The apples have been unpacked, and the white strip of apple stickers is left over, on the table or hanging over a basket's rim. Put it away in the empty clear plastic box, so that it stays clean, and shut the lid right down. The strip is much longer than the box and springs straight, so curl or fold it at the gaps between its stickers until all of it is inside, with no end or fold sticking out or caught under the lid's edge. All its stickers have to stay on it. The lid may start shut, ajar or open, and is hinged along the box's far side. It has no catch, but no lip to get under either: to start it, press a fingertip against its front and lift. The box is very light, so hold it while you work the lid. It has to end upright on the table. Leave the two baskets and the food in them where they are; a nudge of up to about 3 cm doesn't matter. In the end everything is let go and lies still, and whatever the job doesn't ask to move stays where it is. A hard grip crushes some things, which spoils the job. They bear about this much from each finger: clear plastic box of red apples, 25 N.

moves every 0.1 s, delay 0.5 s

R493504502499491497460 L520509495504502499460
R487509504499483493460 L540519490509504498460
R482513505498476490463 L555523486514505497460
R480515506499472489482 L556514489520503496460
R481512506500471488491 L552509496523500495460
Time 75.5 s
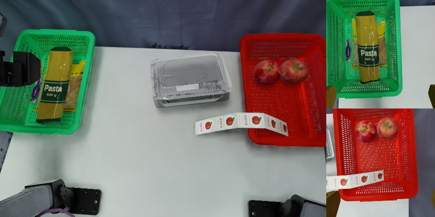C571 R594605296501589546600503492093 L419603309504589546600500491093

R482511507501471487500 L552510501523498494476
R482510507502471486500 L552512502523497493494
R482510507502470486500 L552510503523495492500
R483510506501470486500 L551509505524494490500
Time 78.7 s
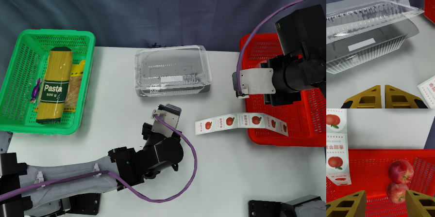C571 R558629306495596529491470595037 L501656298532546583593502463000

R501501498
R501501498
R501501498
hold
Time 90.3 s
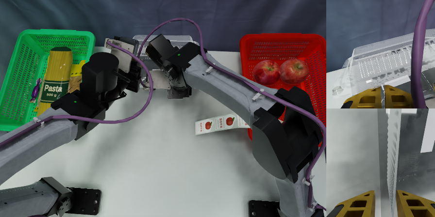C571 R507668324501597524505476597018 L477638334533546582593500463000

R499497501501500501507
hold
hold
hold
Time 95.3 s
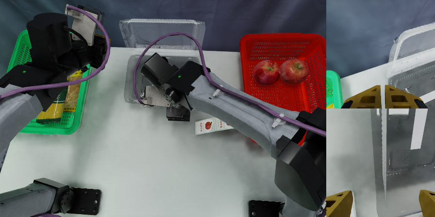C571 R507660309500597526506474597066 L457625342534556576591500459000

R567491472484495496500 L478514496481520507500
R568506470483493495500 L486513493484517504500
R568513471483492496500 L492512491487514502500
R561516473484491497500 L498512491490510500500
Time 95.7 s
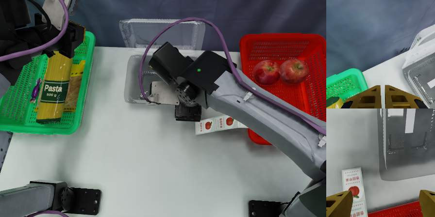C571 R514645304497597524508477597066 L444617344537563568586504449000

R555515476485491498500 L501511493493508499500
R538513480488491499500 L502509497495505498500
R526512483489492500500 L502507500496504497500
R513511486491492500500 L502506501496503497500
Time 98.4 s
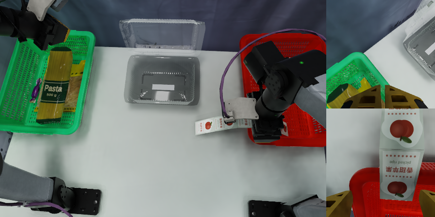C571 R556649287501600492501508600066 L436620344544578544573497432000

R496507512506501502500
R495508512506501502500
R495507512506501502500
R496506512505501502500
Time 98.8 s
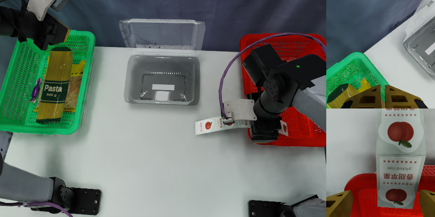C571 R556652288501600493501507600066 L436620344544578544573497432000

R496506512505501501500
R496506512504501501500
R496506512504501501500
R496506512504501501500
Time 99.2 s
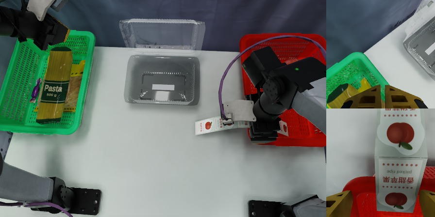C571 R556653288500600495501505600066 L436620344544578544573497432000

R496506511504501501500
R496506510504501501500
R496505510504501501500
R496505510503501501500
R496505510503501501500
R496505510503501501500
R496505510503501501500
R496505510503501501500
R496505510503501501500
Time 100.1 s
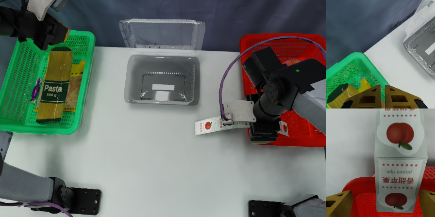C571 R556653288500600496502504600066 L436620344544578544573497432000

R496505510503501501500
R496505510503501501500
R495504513504501501500
R494503515505501501500
R494503516505501501500
R494503516505501501500
R494503516505501501500
R494503516505501501500
R494503516505501501500
R494503516505501501500
R494503515505501501500
R494503516505501501500
R494503515505501501500
R494503515505501501500
R494503515505501501500
R494503515505501501500
R495503515505501501500
R495503515505501501500
R495503515505501501500
R494503515505501501500
R495499513504500501500
R495494511503500501500
R495494511504501501500
R495494511504500501500
R495496510503500501500
R496499511503501501500
R495499510503501501500
R495499510503500501500
R496499510503500500500
R496499509
R496498508
R498498504
R499497504
R500497504
R500497503
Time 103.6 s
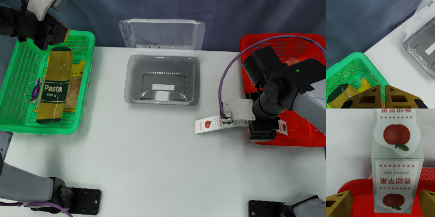C571 R555653290499600498502502600066 L436620344544578544573497432000

R500497502
R501497501
R501498500
hold
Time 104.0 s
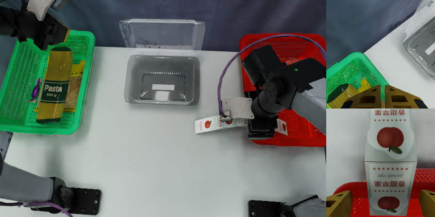C571 R555654291499600499502501600066 L436620344544578544573497432000

R501499498
R501499498
R501499498
hold
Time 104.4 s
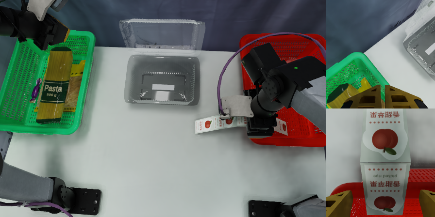C571 R554653292498600500503500600066 L436620344544578544573497432000

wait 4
R500503498
R500506499
R500506499
R500506499
R500506499
R500506499
R500506499
R500506499
R500505499
R499504501
R499503501
R499503501
R499503501
R500503500
R500503499
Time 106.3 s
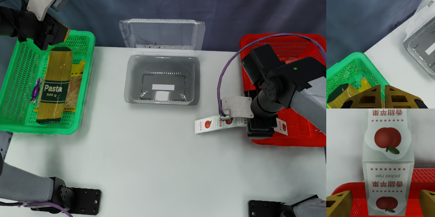C571 R555654291499600499502501600066 L436620344544578544573498432000

R500503499
R500503500
R500503499
R500503499
R500503500500501500495
R500503500500501500495
R500503499500500501492
R500503499500500501492
R500503499500500500492
R500503500500500500492
R500503500500500500492
R500503500500500500492
R500503500500500500492
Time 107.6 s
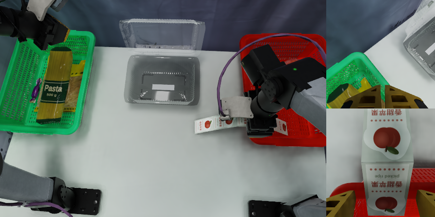C571 R555654291499600500503500600058 L436620344544578544573498432000

R500502500500500500492
R500503500500500500492
R500503500500500500495
R500503500500500500495
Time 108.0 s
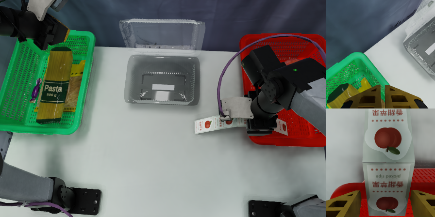C571 R555654291499600500502500600047 L436620344544578544573498432000

R500502500500500500506
R500503500
R500503500
R500502500
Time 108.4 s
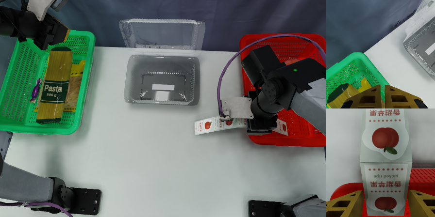C571 R555654291499600500502500600043 L436620344544578544573498432000

R500503500
R500503500
R500503500
R500503500
R500503500
R500503500
R500503500
R500503500
R500503500
R500490500
R500476500
R499463502
R498451502501500501500
R495438502505501504500
R493431498507502507500
R489427498509502509500
R485424497511502511500
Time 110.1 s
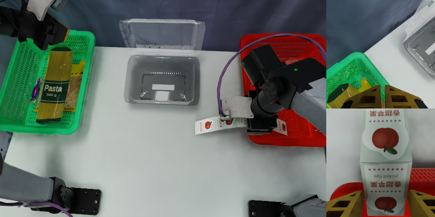C571 R554652292499600501502500600043 L436620344544578544573498432000

R474433496509501514500
R464443495506500516500
R451457496503499517500
R441468499500499518500
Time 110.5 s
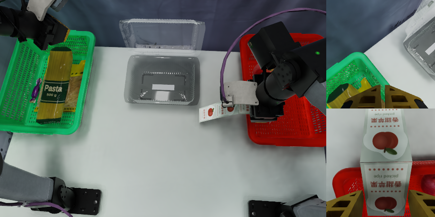C571 R552639296496600508503493600043 L436620344544578544573498432000

R434480504497498518500
R432484509497499519500
R432484514498499522500
R430481521501498525500
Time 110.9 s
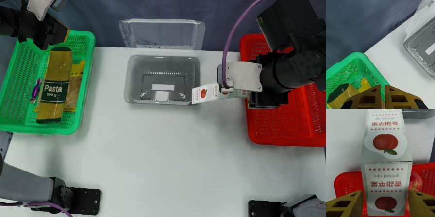C571 R543618300484596522505478597043 L436620344544578544573498432000

R429481528503497529500
R426481532504496532500
R425482535505496534500
R424481537506495535500
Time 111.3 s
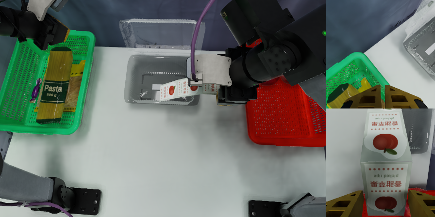C571 R524616301471594518504482598043 L436620344544578544573498432000

R430483536503495535500
R437487534500495534500
R445492533497495533500
R451495532495495533500
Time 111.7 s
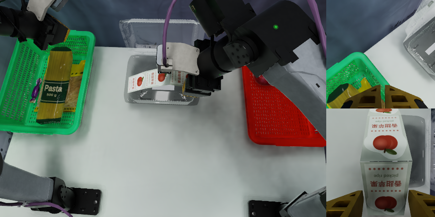C571 R506617308453586517506484599043 L436620344544578544573498432000

R457494529494495531500
R464492529495496529500
R473487523497496525500
R479483517499496520500
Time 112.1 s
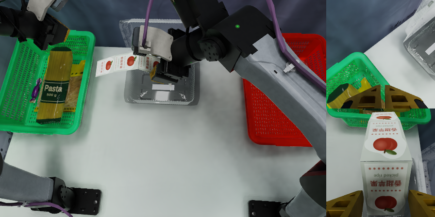C571 R488619317431571515508486599043 L436620344544578544573498432000

R486481511501496515500
R491481508502497511500
R495482507503498509500
R497485507503498507500
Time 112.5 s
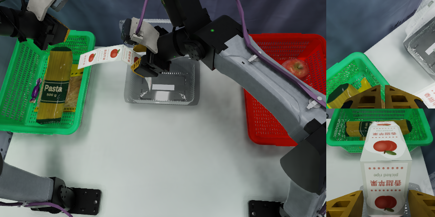C571 R476625325417554509509497600043 L436620344544578544573498432000

R498486506503498506500
R498488506502498506500
R498489505502498505500
R498492504502499503500
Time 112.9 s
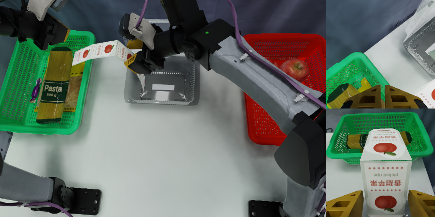C571 R473624327412547507508501600043 L436620344544578544573498432000

R498493503
R498493502
R499493501
R500495500
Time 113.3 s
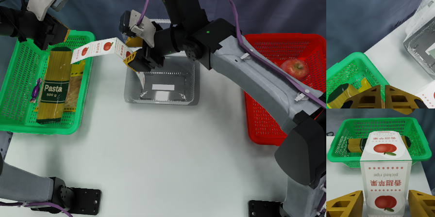C571 R472622328410543506507500600043 L436620344544578544573498432000

R500498500
hold
hold
hold
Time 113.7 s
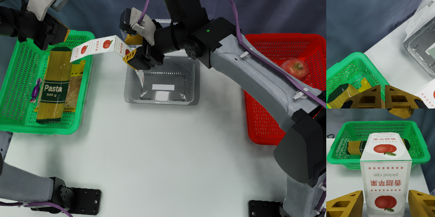C571 R472621328409541506506499600043 L436620344544578544573498432000

hold
hold
R500515500499500501500
R499530501498500503500
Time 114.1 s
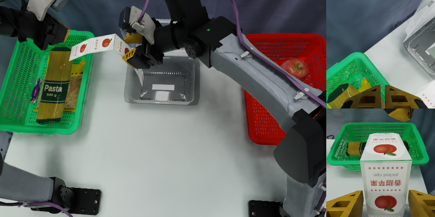C571 R472621329409541506506499600043 L436620344544578544573498432000

R499535501497500503500
R502541500496500502500
R504539501497500503500
R513537500498500501500
R521535500498500498500
R528528499499500496500
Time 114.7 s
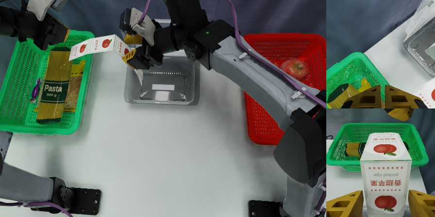C571 R471622329408539507506498600043 L436620344544578544573498432000

R533524497499499495500
R536521493500498495500
R537516489500497495500
R538514485500497496500
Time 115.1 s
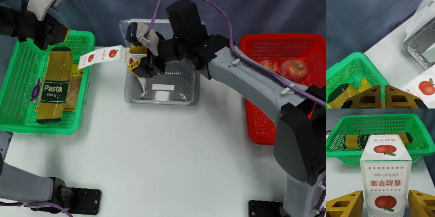C571 R473634329408539506507502600043 L436620344544578544573498432000

R539509483500497497500
R539504483501497498500
R538504484501496498500
R536507483501496498500
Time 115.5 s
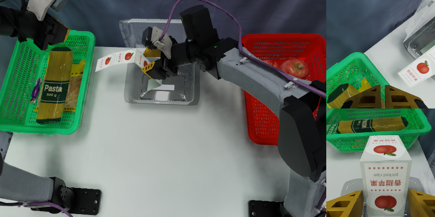C571 R482642331410542507509503600043 L436620344544578544573498432000

R534511481500496498500
R532515480499496498500
R529513481499496498500
R521508481499496499500
